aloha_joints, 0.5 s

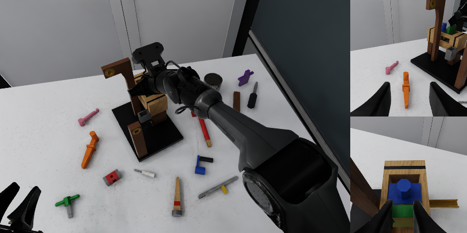R joints 23 122 -100 5 21 1, 546 -53 186, 71 28 -64, 36 -93 0, 18. L joints -13 42 -9 16 -16 -23, 249 220 220, 93 -31 -20, -32 -95 0, 40. Camera 81 -54 646, 57 -9 -81, -16 -99 0
[-0.235, 0.729, -0.150, 0.278, -0.285, -0.409, 0.38, 0.408, 2.127, -1.739, 0.087, 0.364, 0.016, 0.17]

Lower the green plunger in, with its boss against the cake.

[-0.235, 0.729, -0.150, 0.278, -0.285, -0.409, 0.37, 0.412, 2.154, -1.704, 0.095, 0.316, 0.009, 0.00]
